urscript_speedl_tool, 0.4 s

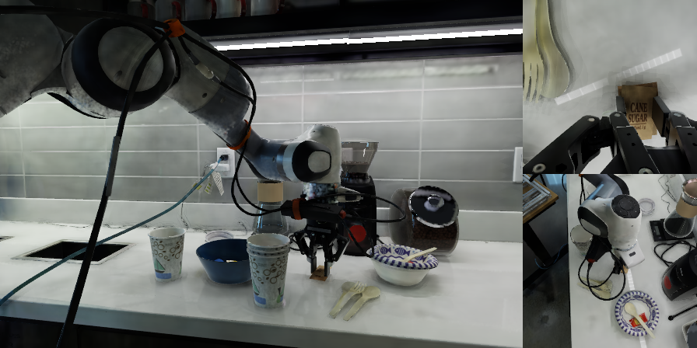R 144 303 715, 0 100 0, -84 0 53, 31. Camera 325, 0 9 100, 100 1 0

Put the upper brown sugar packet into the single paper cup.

speedl(in_tool([0.096, 0.110, -0.114, -0.06, 0.36, 0.12]), a=5)
rq_move(255)
